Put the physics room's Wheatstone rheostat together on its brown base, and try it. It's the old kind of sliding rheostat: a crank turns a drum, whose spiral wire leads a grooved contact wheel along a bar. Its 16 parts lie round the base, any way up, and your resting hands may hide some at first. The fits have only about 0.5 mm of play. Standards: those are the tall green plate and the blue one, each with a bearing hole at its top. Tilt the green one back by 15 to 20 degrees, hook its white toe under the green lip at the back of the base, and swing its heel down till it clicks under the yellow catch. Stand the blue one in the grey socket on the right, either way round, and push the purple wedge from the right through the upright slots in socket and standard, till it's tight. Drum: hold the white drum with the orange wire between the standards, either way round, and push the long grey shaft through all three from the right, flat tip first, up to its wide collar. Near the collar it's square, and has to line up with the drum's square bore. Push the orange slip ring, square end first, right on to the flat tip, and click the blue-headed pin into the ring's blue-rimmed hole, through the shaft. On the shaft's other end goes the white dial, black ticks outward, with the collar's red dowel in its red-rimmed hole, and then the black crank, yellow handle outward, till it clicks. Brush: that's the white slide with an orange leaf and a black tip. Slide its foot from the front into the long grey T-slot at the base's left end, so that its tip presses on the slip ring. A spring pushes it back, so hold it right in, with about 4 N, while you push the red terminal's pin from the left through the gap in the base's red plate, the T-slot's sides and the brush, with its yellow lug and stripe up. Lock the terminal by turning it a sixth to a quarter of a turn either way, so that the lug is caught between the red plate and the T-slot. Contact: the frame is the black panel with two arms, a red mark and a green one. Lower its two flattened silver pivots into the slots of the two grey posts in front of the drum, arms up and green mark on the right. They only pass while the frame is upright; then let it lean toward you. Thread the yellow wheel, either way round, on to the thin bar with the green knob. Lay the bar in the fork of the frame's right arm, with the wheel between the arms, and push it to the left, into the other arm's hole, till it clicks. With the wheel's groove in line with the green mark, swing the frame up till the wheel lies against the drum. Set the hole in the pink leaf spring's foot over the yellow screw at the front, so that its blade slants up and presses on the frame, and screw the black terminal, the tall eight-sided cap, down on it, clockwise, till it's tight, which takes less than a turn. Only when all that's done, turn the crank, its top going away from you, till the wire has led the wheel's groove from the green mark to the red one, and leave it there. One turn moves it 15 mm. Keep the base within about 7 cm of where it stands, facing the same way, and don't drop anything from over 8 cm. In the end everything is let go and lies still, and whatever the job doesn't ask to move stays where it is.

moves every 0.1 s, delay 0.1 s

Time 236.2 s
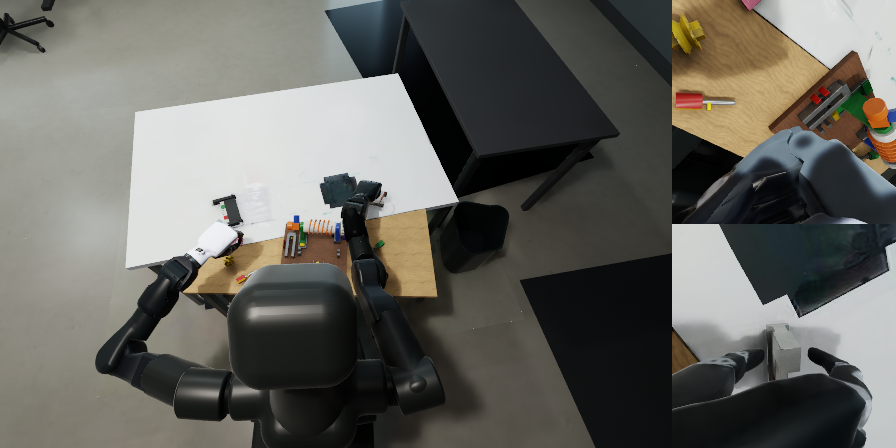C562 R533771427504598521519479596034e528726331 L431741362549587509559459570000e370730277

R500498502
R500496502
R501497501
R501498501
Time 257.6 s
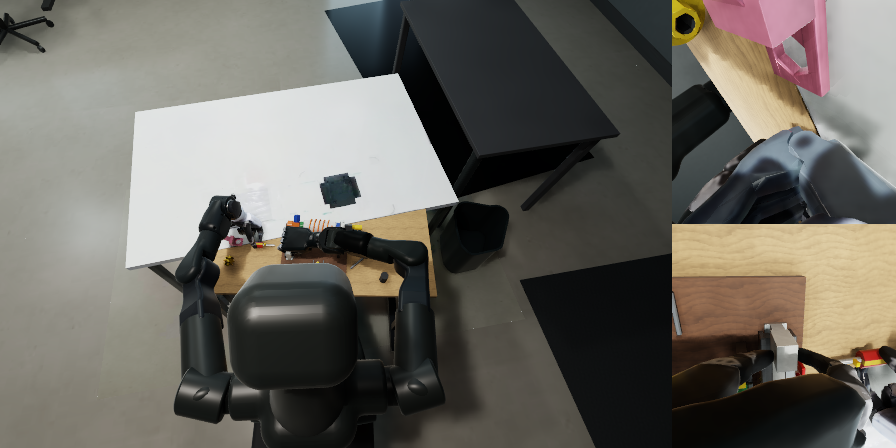C562 R464767365478598498402478504016e557713338 L440775378546552428528568567021e412719330

R501500502 L521496502
R501500502 L512498501
R501500502 L507500500
R501500502 L503500500
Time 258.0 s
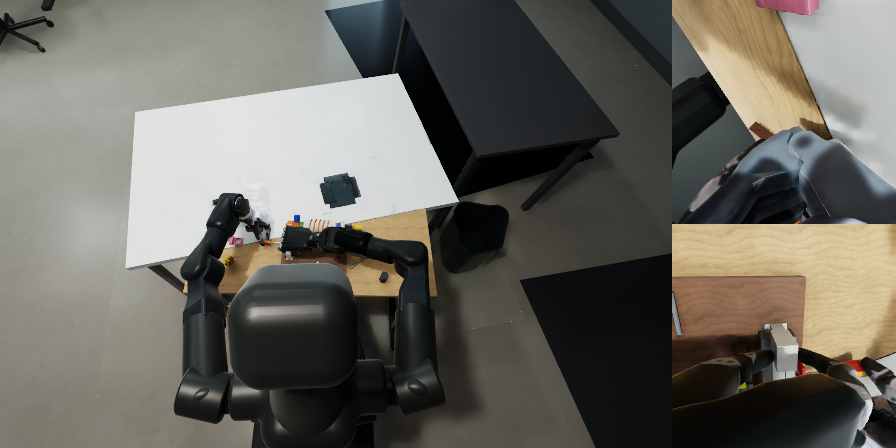C562 R464767365478598498402478504016e557713338 L444774379547552428528568567021e415718331

R501500502
R501500502
R501500502
R501500502
R501500502
R501500502
R501500502
R501500502 L499499499499499499490
R501500502 L498499498498498498490
R501500502 L501500498
R501500502 L505499499
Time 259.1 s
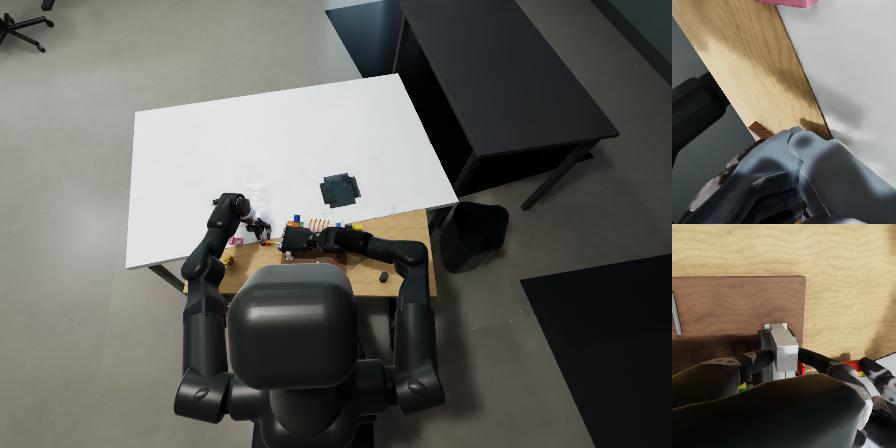C562 R464767365478598498402478504016e557713338 L445774379547551428528568567021e415718331

R501500502 L505498500e499492503
R501500502 L506498500500501499490e499491503
R501500502 L503498502
R501500502 L502497502
